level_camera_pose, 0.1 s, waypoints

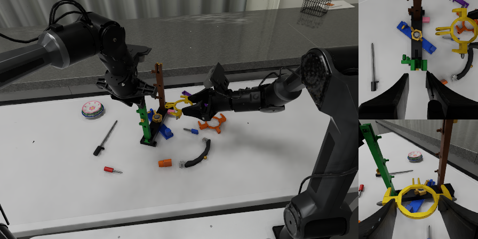R 13 453 527, -89 37 28, 33 7 94, 54. L -124 392 473, 12 92 36, 95 0 -30, 24. Camera 582, -3 70 72, 100 4 0
R503613382411537528533507594054 L469598368512592536595500470024

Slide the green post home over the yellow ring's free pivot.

R494619386410533529532503595013 L469598368512592536596499470025
